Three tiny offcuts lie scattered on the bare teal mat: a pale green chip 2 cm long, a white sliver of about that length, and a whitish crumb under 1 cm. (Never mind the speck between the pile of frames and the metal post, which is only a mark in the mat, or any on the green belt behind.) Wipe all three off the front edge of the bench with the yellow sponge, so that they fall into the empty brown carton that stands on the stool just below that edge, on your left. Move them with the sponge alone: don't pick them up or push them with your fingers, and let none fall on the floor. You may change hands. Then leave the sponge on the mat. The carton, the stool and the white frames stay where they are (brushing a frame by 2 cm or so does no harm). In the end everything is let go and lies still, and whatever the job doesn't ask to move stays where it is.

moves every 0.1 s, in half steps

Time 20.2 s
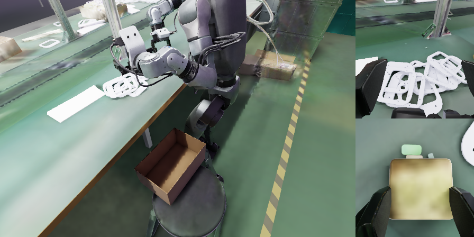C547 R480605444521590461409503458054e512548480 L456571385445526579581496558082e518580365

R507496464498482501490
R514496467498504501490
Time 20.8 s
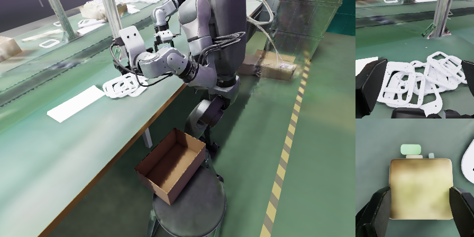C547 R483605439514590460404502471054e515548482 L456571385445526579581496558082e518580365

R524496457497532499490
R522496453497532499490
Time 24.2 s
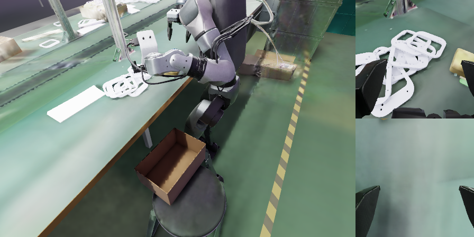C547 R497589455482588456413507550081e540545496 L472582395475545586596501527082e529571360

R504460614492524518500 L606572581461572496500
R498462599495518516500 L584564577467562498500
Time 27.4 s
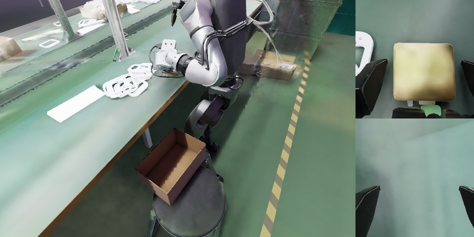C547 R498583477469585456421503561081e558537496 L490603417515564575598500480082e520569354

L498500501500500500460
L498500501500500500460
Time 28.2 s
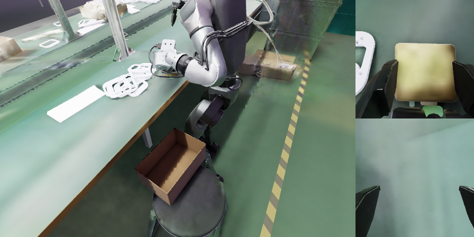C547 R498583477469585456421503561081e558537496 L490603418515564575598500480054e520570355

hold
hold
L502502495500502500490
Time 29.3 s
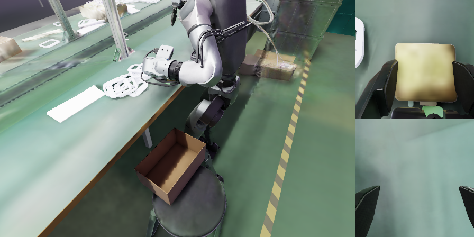C547 R498583477469585456421503561081e558537496 L489604406531564570591501459054e515565351

L471502436e476462477
L469502435
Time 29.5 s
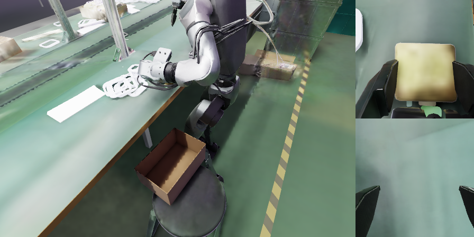C547 R498583477469585456421503561081e558537496 L488604402533564569590501456054e513563349

L464500440500492500490
L464500435497486499490
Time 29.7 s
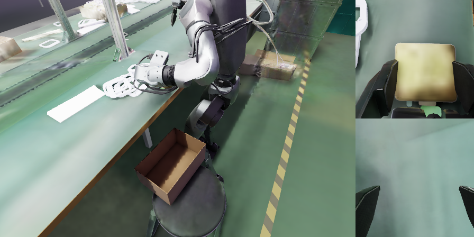C547 R498583477469585456421503561081e558537496 L484604396532564570591501458054e512561348

L460500428497482499490e486470487
L460500424497478499490e485468485
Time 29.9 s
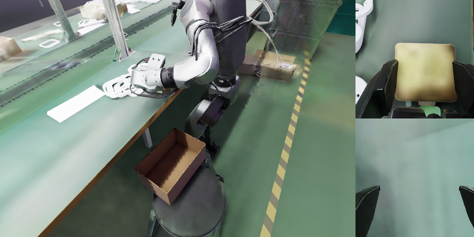C547 R498583477469585456421503561081e558537496 L482604390530564571592500461054e512559348

L458502420498474501490
L461502430501470502490
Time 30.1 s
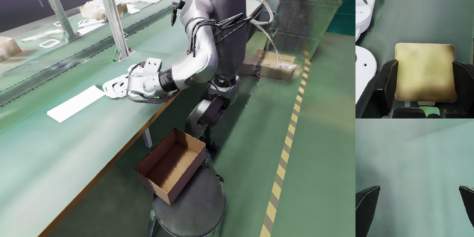C547 R498583477469585456421503561081e558537496 L479604385525564573595501468054e511558347

L465502433498472501490
L472500445497472499490e493478492
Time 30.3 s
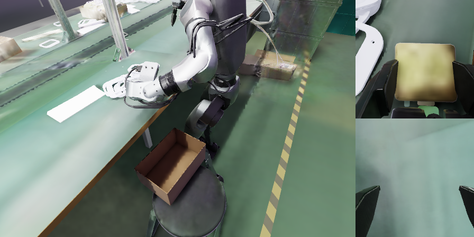C547 R498583477469585456421503561081e558537496 L476604380519564575597501474054e511557347

L475500455497470499490e494472490
L477502454499458498490
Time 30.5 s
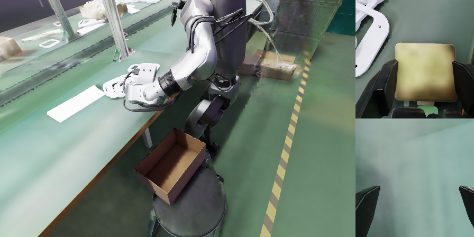C547 R498583477469585456421503561081e558537496 L475604376514564575598500482054e510555346

L471502452500448500490
L472500442497446499490
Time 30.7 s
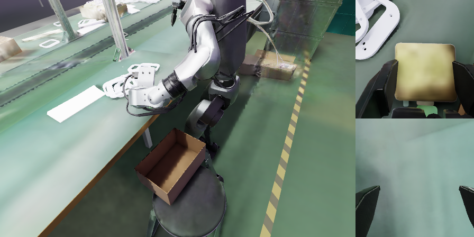C547 R498583477469585456421503561081e558537496 L474604374506563577600501492054e512555346

L475500438497446499490
L479502438497446499490
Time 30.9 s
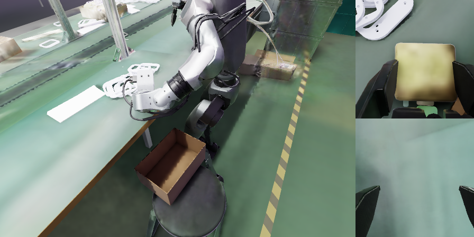C547 R498583477469585456421503561081e558537496 L472604370495563577600501506054e514554346

L483502441497446499490e526482497
L488500438496444497490e530478497
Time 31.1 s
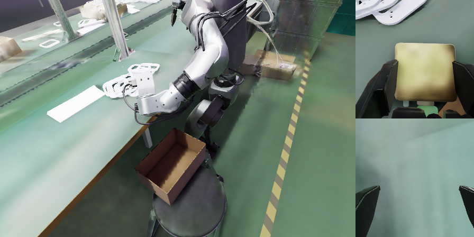C547 R498583477469585456421503561081e558537496 L471604364481563575597501524054e517553346

L493500438498440497490
L496500443499444498490
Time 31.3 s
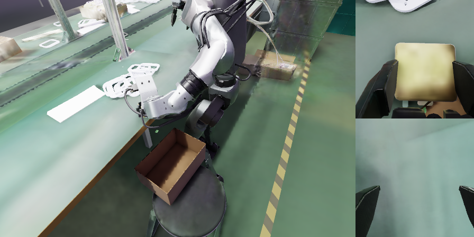C547 R498583477469585456421503561081e558537496 L471604360469563571592500540054e520551346

L499502448497452499490
L501502461497466499490
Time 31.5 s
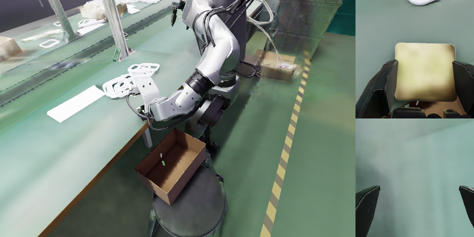C547 R498583477469585456421503561081e558537496 L471604357460563567586501551054e523551346

L501502470496474497490
L501502477498484497490
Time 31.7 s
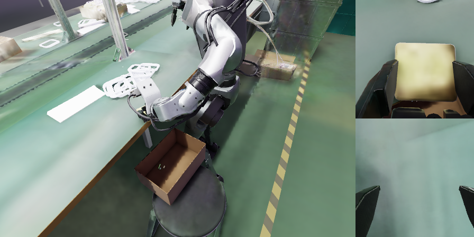C547 R498583477469585456421503561081e558537496 L471604356457563565584501555054e524551346

L503502480498488497490
L502500483496492497490
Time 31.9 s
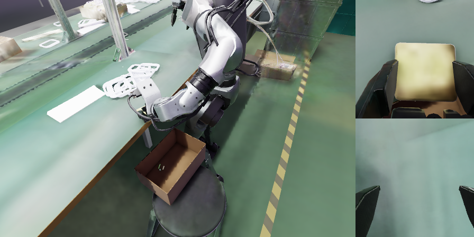C547 R498583477469585456421503561081e558537496 L471604356456563564583500556054e525550346

L502500483496492497490
L502500483496494497490
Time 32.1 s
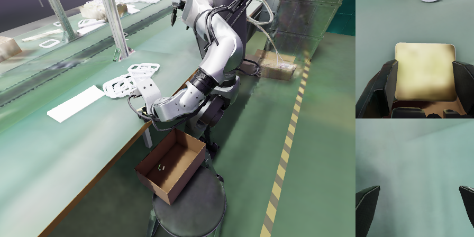C547 R498583477469585456421503561081e558537496 L471604356456563564583500556054e525550346

L500502484496494497490
L502502487
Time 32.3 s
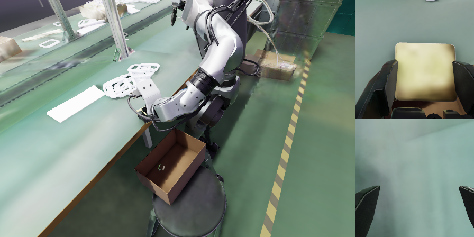C547 R498583477469584456421503561081e558537496 L471604355456564563582500557054e525550346

L501500490
L501500493
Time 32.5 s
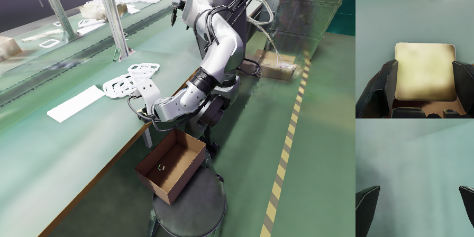C547 R498583477469584456421503561081e558537496 L471604354455564563582501558054e525550346

hold
hold
